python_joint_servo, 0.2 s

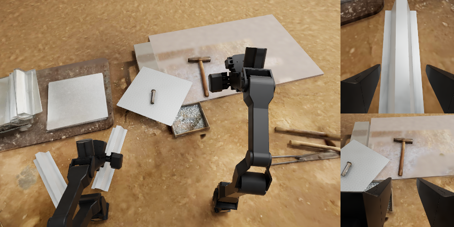R joints -10 85 102 -60 -11 -11, 388 -282 337, 74 8 -67, 11 -99 0, 34. L joints 4 51 18 -20 10 14, 235 234 39, 60 -14 -79, -23 -97 0, 62. Camera -119 -40 925, 53 -2 -85, -6 -100 -1
right.servo_j([-0.169, 1.489, 1.786, -1.050, -0.196, -0.190])
right.gripper.move(0.034)
left.servo_j([0.061, 0.885, 0.311, -0.350, 0.176, 0.237])
left.gripper.move(0.062)

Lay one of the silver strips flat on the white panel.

left.servo_j([0.060, 0.905, 0.287, -0.312, 0.173, 0.234])
